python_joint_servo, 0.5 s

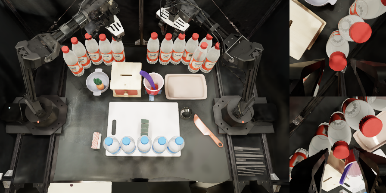R joints -47 23 -30 1 96 85, 330 -133 223, 0 1 -100, -65 -76 0, 45. L joints 42 23 -30 1 96 -174, 327 116 220, 1 0 -100, 82 58 1, 44. Camera -291 -10 1020, 37 -1 -93, 0 -100 1
right.servo_j([-0.813, 0.403, -0.516, 0.022, 1.682, 1.482])
right.gripper.move(0.045)
left.servo_j([0.735, 0.395, -0.516, 0.014, 1.670, -3.031])
left.gripper.move(0.044)

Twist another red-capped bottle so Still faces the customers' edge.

right.servo_j([-0.973, 0.187, -0.310, 0.015, 1.699, 1.335])
right.gripper.move(0.052)
left.servo_j([0.731, 0.412, -0.641, 0.007, 1.785, -3.035])
left.gripper.move(0.051)
